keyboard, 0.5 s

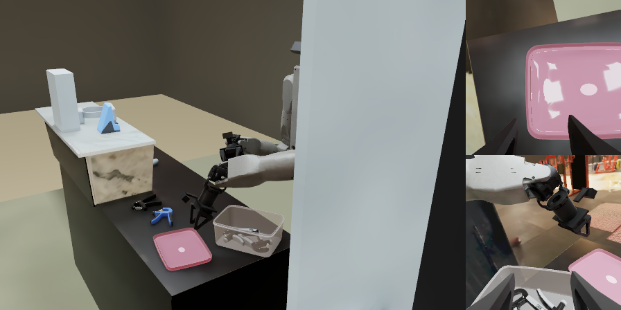R -10 631 1648, -8 7 -99, -97 22 9, 51. L -143 771 1357, -45 87 -18, -38 -1 93, 44. Base. Head 0 55. Camera 937, 0 34 94, 100 0 0

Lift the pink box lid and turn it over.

R> a16 f10 w36 k5 e9 l7 L> d3 f7 w1 x1
